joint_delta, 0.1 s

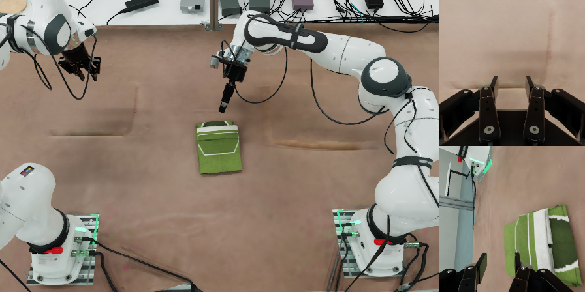R joints -4 78 69 -67 -15 91 -27, 414 -20 141, -77 35 -54, 56 -3 -82, 43. L joints 57 0 -64 -129 -1 127 -6, 514 453 211, -1 0 -100, -3 -100 0, 42. Camera -233 20 1125, 45 -2 -89, -3 -100 1

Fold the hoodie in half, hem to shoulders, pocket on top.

R487493509484509506493501 L500500500500500500500501
